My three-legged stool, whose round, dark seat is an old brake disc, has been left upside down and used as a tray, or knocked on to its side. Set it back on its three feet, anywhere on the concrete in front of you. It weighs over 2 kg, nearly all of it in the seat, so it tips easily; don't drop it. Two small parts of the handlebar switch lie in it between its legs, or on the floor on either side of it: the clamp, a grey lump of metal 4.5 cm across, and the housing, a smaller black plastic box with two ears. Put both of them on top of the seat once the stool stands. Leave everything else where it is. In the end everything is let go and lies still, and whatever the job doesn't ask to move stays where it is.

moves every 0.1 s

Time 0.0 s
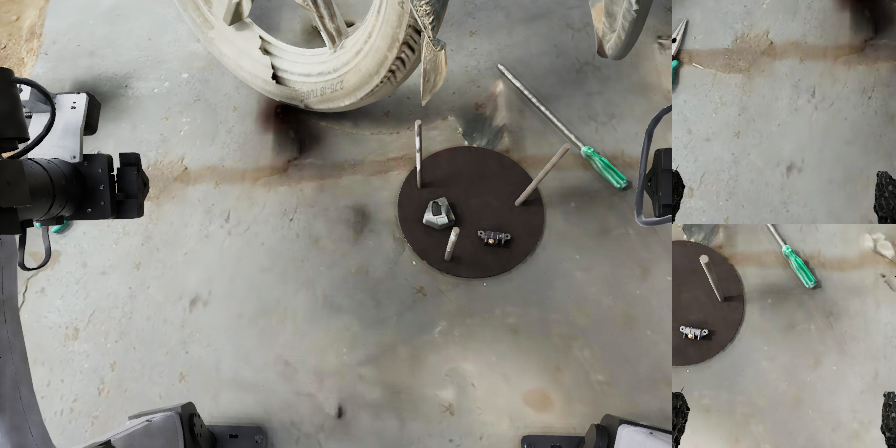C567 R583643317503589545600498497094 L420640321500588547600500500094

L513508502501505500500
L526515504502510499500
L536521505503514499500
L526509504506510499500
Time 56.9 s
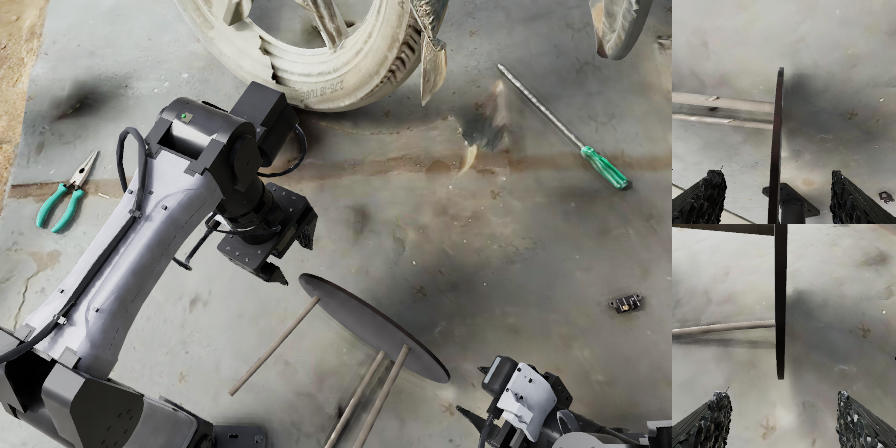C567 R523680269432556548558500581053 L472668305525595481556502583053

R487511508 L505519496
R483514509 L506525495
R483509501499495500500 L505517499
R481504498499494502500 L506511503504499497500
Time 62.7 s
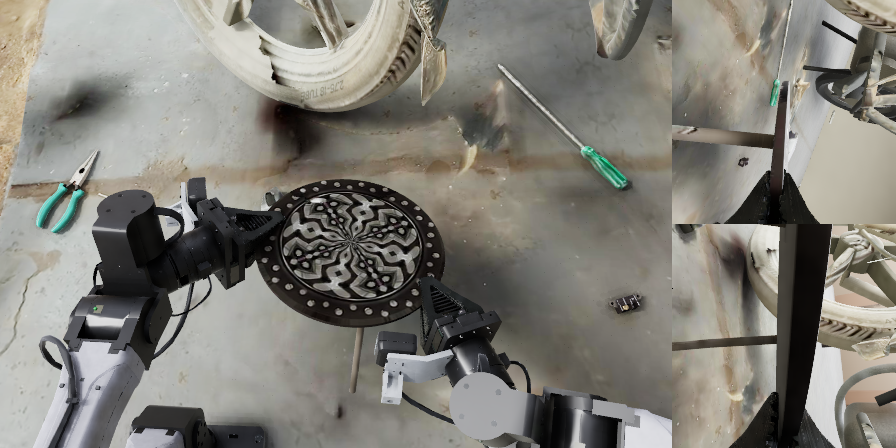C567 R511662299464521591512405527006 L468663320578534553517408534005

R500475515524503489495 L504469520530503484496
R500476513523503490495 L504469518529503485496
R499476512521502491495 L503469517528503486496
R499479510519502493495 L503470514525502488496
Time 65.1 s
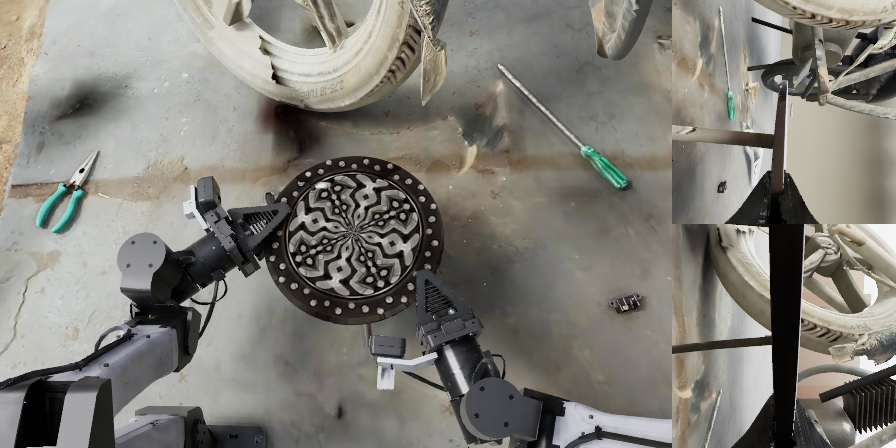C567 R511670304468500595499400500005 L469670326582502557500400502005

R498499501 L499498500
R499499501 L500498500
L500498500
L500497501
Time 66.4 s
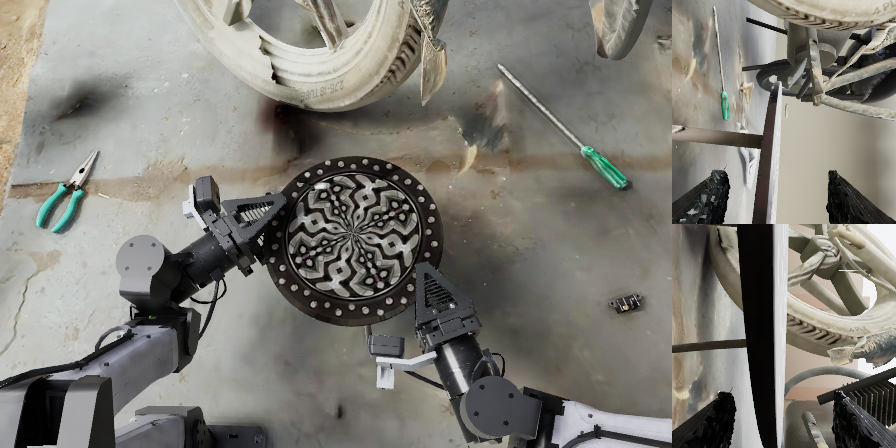C567 R511669304468500595498400500049 L469669326582500557499400502050

R510499488 L486502502
R520500477 L473502504
R529504468 L463501505
R532521473492505499500 L469503514503500506500
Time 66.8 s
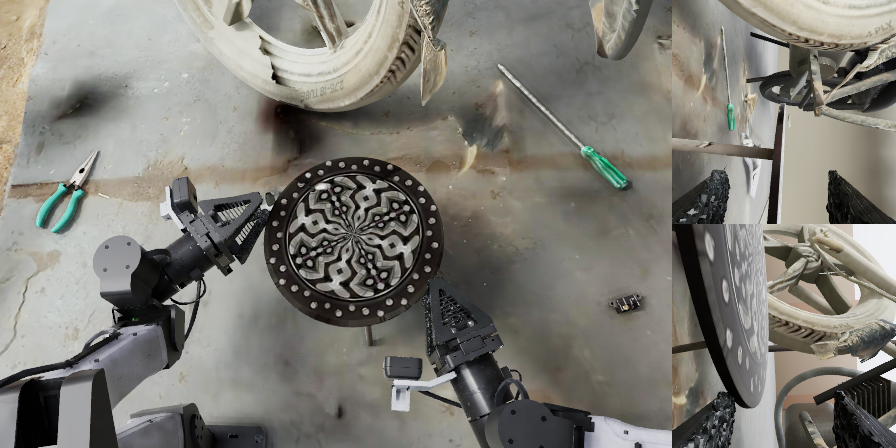C567 R514664297463496593507400498050 L459670328579501561500400502050

R532528480485508502500 L476505523506500511500
R532537491480512503500 L486508530509499517500
R531540497478514503500 L491513532509497520500
R536535501480517505500 L494518530508497523506
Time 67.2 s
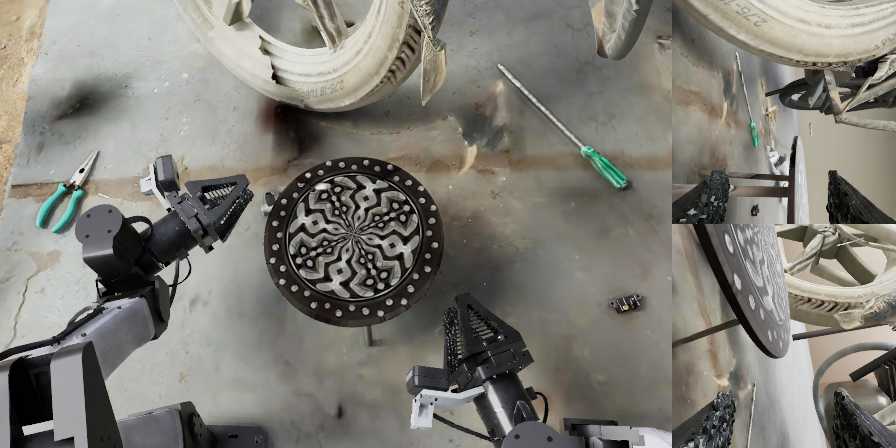C567 R521668293468508594521404515050 L454671336578507562516402491051

R543530500481517507500 L494522531507495524506
R550525500484519509500 L495524529505496526505
R553519500486521510500 L496526526504496526500
R553518502488523508500 L496526523504498527500
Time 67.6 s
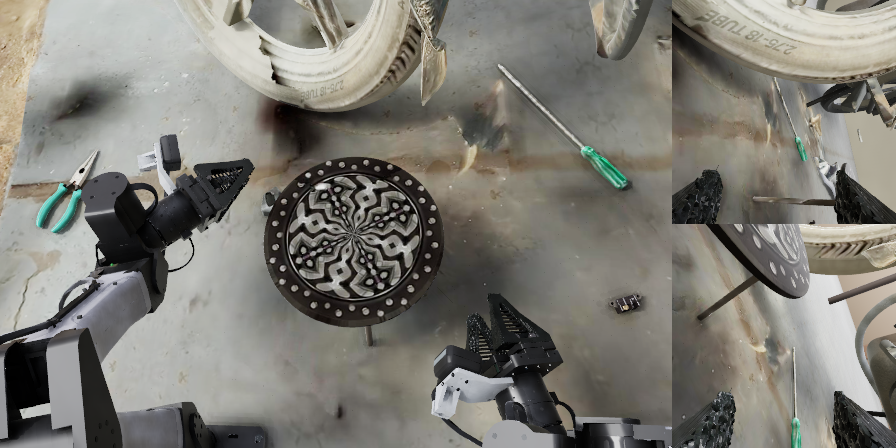C567 R530671293478521595541413529050 L453675345574520565539410483057

R554515503489524508500 L496527520503499528500
R552514504490525508500 L496526517503501528500
R550512505491525508500 L496525514502502528500
R544512504491524508500 L496525511502504528505
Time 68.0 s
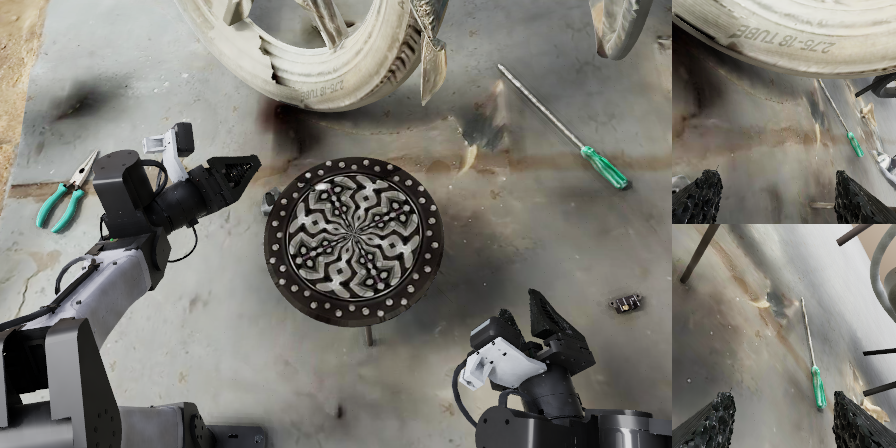C567 R542673295495531595561425527050 L452680349568535565561424477058

R540512504490523508500 L496525508501505528505
R535512503490523508500 L496524505500507527500
R532512503490522508500 L497523503500508527500
R529513502490522508500 L497522501499510526500
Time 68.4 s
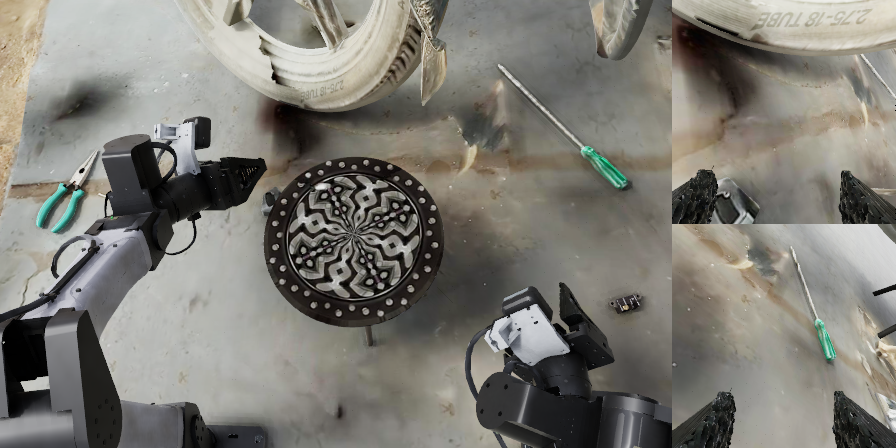C567 R550675297510539591575437519050 L452684351562548562575440471062

R528513502490522508500 L497522499499511526500
R525513501490522508500 L496521496498512526505
R524513500490522508500 L496520494498513525505
R523514499491522508500 L496519492497514525500
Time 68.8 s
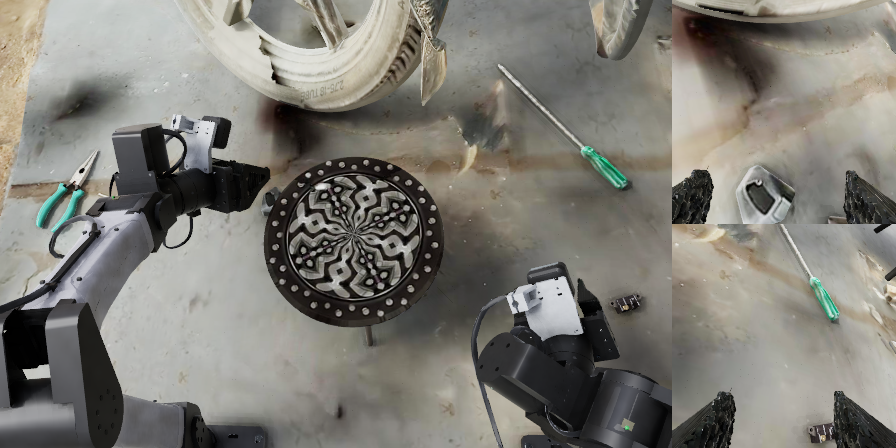C567 R556678299523550584587451506050 L451688351556561555583460460066

R523514498491522509500 L496518491496515524500
R523514497492523509500 L496517489496516523500
R523513496492523509500 L495516487495517523500
R523513495492523508500 L495515484495518522500
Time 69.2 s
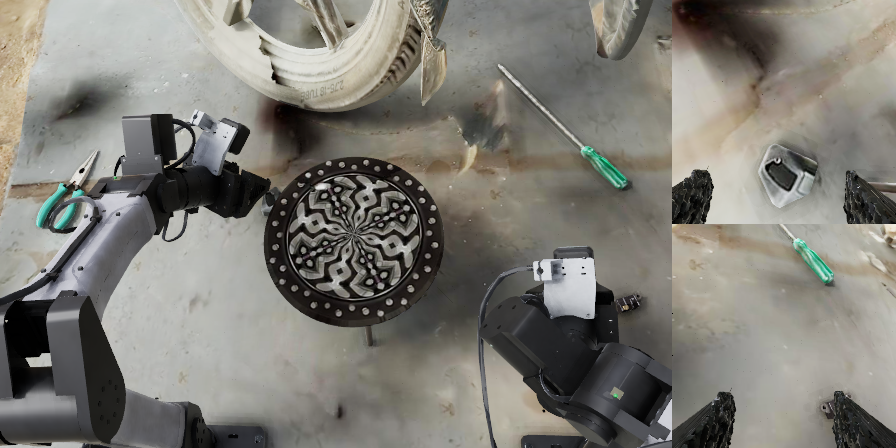C567 R561681302533560573593467485050 L450691349549574546581481444066

R523513493492524508500 L495514483494518521500
R523513492492524508500 L495512482494519521505
R523513491492525508500 L495512481493520520505
R523514490492525507500 L494510480493520519500
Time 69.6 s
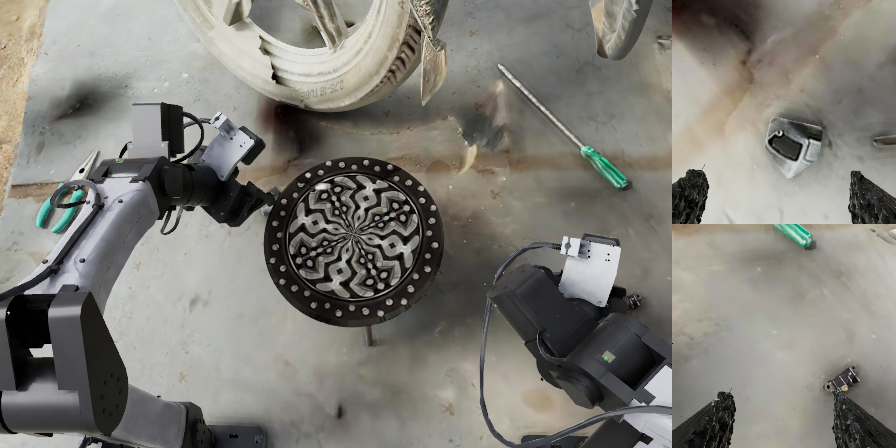C567 R565684303540568561591479463050 L449692346542583536571495429070

R523514489492525507500 L494510479492520518500
R522513488492525507500 L495509482492514513500
R522513487492525507500 L496508486493508509500
R521513486492525507500 L497507490494503505500
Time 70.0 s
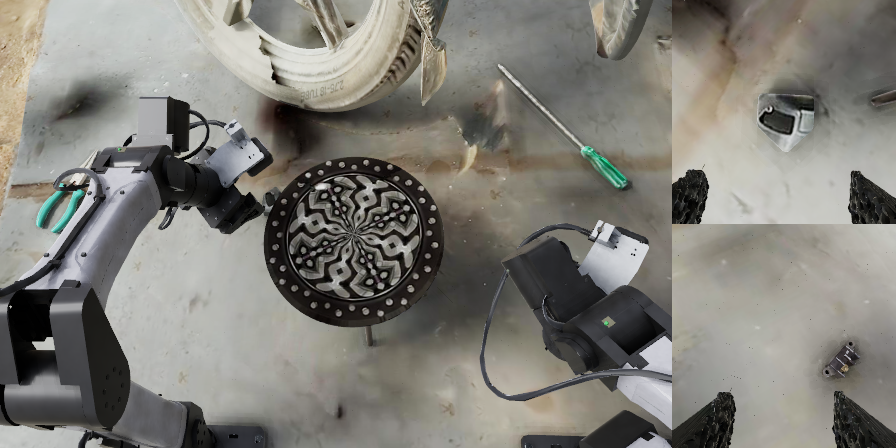C567 R570687304544575549581490442050 L448693343537589529560501420070

R521513485492526507500 L498506492494501504500
R521513484492526507500 L499504494495500503500
R521513484491526507500 L500504495495499502500
R520513483491526507500 L500503496496499501500
